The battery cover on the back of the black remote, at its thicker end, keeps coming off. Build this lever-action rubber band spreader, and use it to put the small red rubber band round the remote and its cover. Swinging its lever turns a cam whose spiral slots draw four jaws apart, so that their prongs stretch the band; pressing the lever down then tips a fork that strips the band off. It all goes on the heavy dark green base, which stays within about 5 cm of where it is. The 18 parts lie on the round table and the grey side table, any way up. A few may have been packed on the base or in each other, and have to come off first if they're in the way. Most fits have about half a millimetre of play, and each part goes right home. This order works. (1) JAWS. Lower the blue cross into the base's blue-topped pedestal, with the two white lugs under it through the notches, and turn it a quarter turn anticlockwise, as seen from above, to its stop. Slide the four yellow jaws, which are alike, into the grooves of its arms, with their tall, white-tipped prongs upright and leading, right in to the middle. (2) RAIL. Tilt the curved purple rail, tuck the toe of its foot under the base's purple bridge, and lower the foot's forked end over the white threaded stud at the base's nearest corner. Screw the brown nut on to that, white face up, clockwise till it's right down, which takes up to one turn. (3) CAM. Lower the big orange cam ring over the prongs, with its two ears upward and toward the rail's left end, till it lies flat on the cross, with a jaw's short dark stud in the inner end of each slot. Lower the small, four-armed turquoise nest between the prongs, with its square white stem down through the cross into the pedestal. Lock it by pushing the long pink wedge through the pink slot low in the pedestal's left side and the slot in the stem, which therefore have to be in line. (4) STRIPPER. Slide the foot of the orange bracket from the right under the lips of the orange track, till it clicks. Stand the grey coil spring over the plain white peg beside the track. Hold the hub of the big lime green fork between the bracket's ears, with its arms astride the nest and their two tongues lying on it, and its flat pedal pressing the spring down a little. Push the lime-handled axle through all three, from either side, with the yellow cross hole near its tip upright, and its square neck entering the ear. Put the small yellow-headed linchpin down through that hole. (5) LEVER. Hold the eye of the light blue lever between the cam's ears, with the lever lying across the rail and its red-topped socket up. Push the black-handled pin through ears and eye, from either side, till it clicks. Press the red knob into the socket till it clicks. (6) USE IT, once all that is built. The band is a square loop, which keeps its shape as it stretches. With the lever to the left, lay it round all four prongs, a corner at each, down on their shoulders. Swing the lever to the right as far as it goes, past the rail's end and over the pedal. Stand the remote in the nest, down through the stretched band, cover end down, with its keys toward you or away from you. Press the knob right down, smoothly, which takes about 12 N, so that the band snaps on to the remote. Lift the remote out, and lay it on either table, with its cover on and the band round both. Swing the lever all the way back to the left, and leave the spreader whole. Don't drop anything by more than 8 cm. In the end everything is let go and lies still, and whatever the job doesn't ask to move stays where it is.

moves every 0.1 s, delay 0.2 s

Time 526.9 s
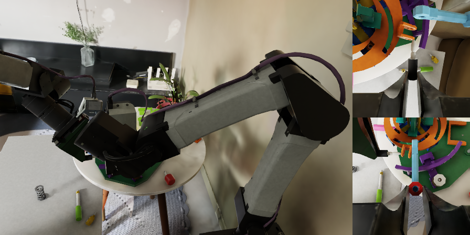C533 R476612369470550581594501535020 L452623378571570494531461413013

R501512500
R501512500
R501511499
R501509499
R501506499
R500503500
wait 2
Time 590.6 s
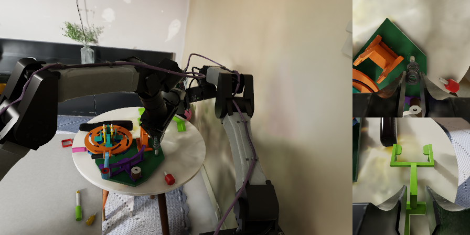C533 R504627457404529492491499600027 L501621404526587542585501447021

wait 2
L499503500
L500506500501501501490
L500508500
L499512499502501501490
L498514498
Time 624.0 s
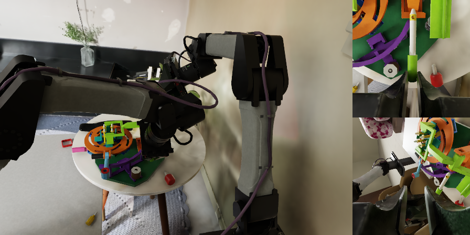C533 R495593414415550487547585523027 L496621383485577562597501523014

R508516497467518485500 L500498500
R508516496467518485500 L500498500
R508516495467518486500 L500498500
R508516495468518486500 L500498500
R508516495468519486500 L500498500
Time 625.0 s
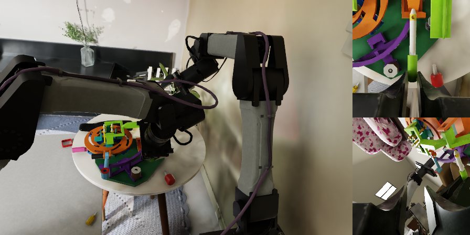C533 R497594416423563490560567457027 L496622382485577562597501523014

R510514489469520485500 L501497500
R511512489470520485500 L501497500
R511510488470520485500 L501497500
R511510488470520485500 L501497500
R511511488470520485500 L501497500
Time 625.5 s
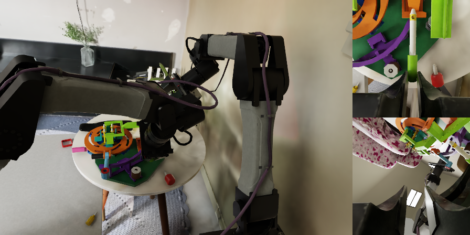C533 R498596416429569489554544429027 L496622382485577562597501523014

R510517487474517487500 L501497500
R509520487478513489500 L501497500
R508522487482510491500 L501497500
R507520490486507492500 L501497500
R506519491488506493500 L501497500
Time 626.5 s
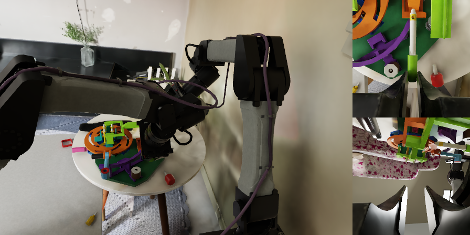C533 R499602414435575484537512408027 L496622382485577562597501523014

R504509493495501496500
R504509493495501497500
R504509492495500497500
R504509492495500497500
R504507492495500497500
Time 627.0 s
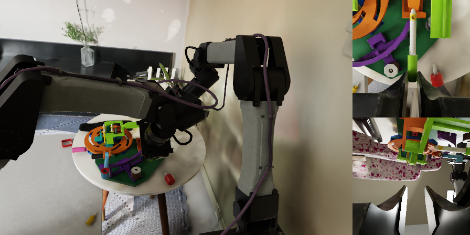C533 R499604414436575484534509407027 L496621382485577562597501523014

R503505493496500498500
R502504494496500498500
R502502495497500499500
R501501496
R501501497
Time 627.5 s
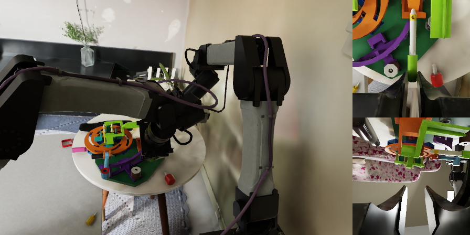C533 R500606413437576482535507406027 L496621382485577562597501523014

hold
hold
R500508500498502499500
R500515501496504498500
R500519502496506497500
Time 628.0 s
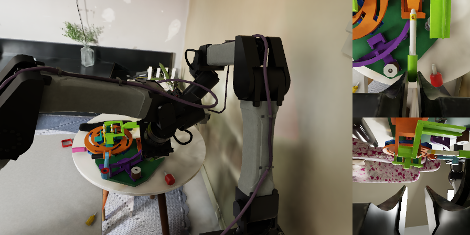C533 R500607412438576481534504406027 L496621383485577562597501523014

R499518506498506497500
R498516508500505498500
R498514510502504499500
R498513510502504499500
R497513510502503499500
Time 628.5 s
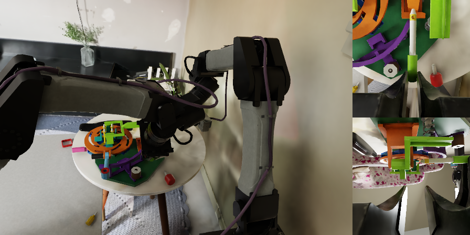C533 R501612410440577478529495404027 L496621383485577562597501523014

R497513510502503499500
R497513509502503499500
R498512509
R498509509
R498506509503501501500
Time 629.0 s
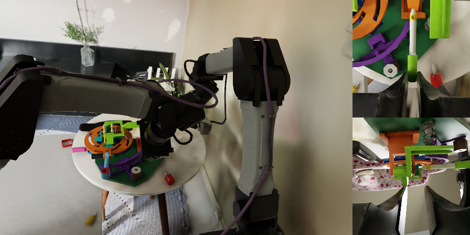C533 R502615410440577479525493403027 L496621383485577562597501523014

R497506508
R497506507
R497506506
R499505504
R499505503
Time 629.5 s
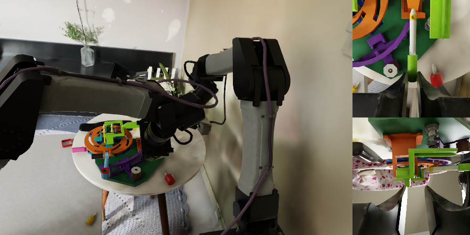C533 R501615411440578481524495403027 L496621383485577562597501523014

R500504501
R500503500
hold
hold
hold
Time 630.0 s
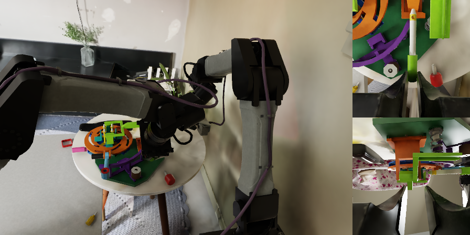C533 R501617412440578482524495403027 L496621383485577562597501523014

R497505499
R495510498501500501500
R495510499
R494510498
R492508500503500501500
R491509498503500501500
R492506499
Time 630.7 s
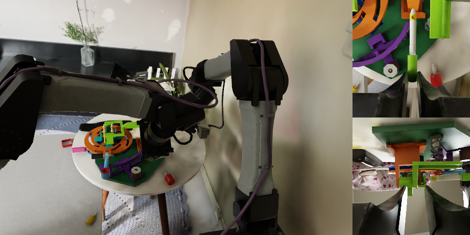C533 R501620412440578482523496403027 L496621383485577562597501523014

R493503501503499502500
R493503501503499502500
R493505499503499502500
R493507498
R493504499
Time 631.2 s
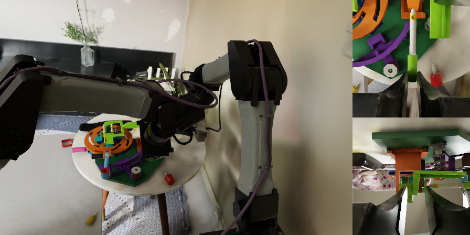C533 R499623412439578484523498403027 L496621383485577562597501523014

R494501500
R495500500
R496500499
R496499498
R496499498
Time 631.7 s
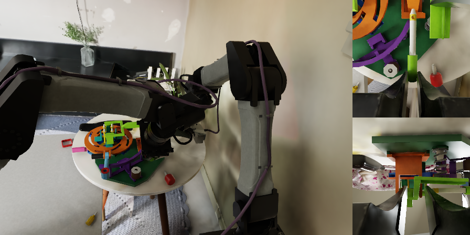C533 R499625412439578485523499403027 L496621383485577562597501523014

R497499498
R498499499
R499499499
hold
hold
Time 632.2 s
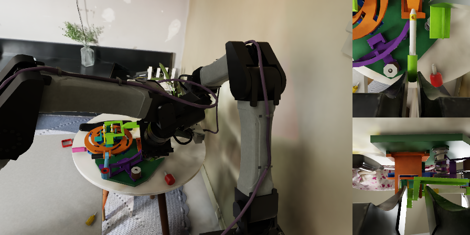C533 R498625411439578485524500403027 L496621383485577562597501523014

hold
hold
R499499500500500500473
R500499500500500500473
R500499500500500500487
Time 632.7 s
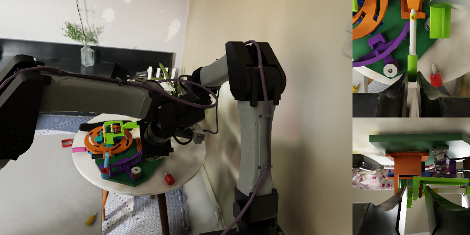C533 R498625411439577484524499403020 L496621383485577562597501523014

R500500501500500500493
R500500501500500500493
R500500500500500500493
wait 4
R499500500 L499500501
R498500500501500501493 L499500502
R497501500502500501493 L499500503
R496501500 L499499504
R497502500 L498499505
R498502500 L497500505
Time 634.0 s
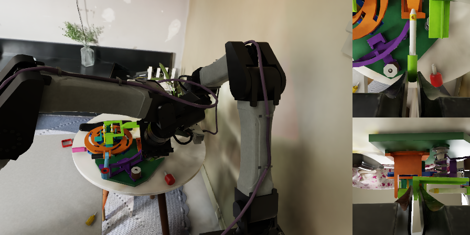C533 R497625411438577485524499403008 L496621383485577562597501523014

R499503500 L496501506
R499503500 L496501506
R500502500 L497501505
R500502500 L498501504
L499502503
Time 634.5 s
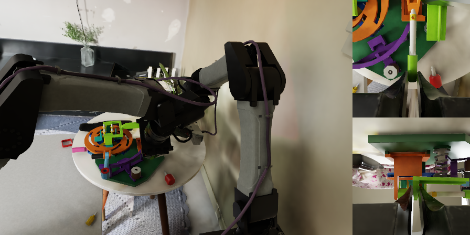C533 R497625411438577485524500403008 L496620384485577563597500523014

L499502503
L499502502
L500502501
L500503500
L501503499
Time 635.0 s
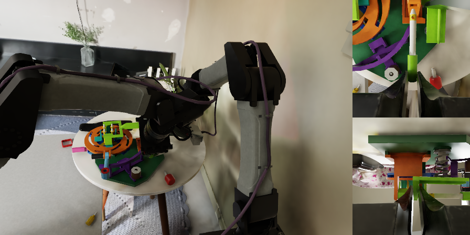C533 R496626411437576485524501403008 L496620385485576563597500523014

L501504499
L501503499
L501503499
L501503500
L501503500
L500504500
L500504501
L500505501
L500505501
L499505503
L498505505
L498505506
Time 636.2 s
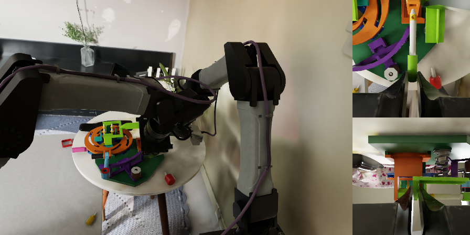C533 R496626411437576485524501403008 L496620385485577563597500522014

L498506507
L499506507
L500506506
L500506507
L499506508
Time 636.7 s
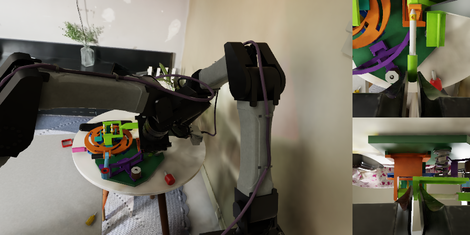C533 R496626411437576485524501403008 L495620386486577562597500523014

L498506510
L498506510
L499506509
L500505508
L500505507
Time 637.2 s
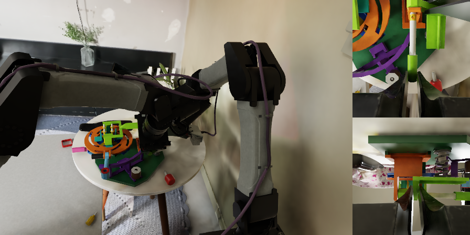C533 R496626411437576485524501403008 L495620387486578561598500522014

L500505506
L499505506
L499505506
L499504505
L499503503
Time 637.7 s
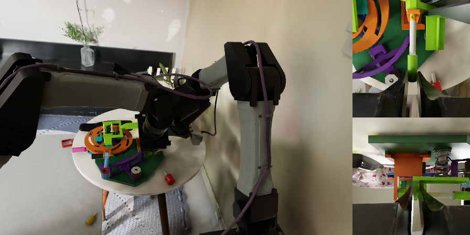C533 R496626411437576486524501403008 L495620388486578561598500522014

L499503501
L500503500
L500502500
L500502499
L500502499
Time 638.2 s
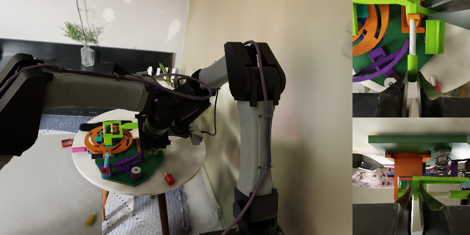C533 R496626411437577486524501403008 L495621389485577562597500523014

L500502498
L500502498
L500501498
L500502498
L500501498
L499501500
L499502503
L498502505
L498501508
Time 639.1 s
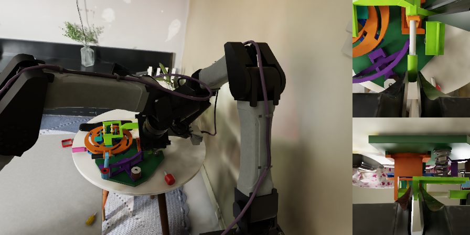C533 R496626411437577486524501403008 L495621390485576563597500523014

L497501509
L497501510
L497501509
L497501510
L497501509
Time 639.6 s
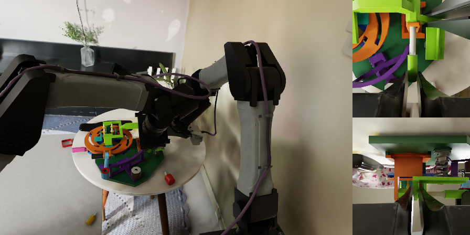C533 R496626411437577486524501403008 L494621392485576563597501522014

L497501509
L497501508
L497501509
L498501507
L498501506
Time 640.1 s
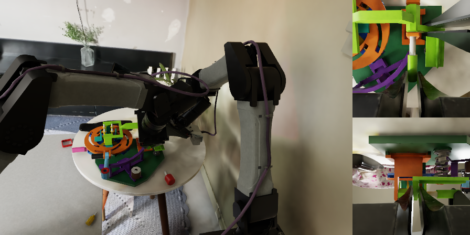C533 R496626411437577486524501403008 L493621395484576563597501523014

L498501506
L499501505
L499501505
L499501505
L499501504
L499501503
